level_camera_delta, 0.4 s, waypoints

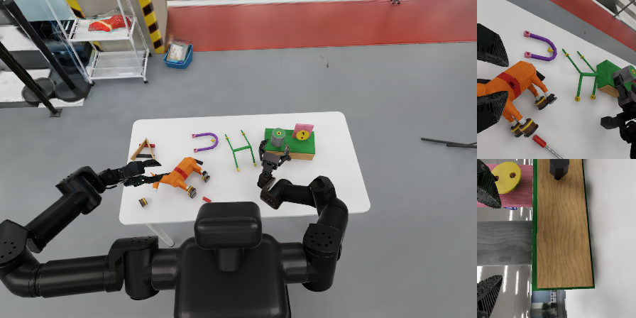R 198 1169 735, 31 17 93, -95 -1 32, 84. L -324 1050 511, 55 69 47, 28 37 -88, 33. Camera 1280, 0 88 47, 100 0 0

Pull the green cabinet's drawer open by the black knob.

R520514445485489502496 L500500500500500500501
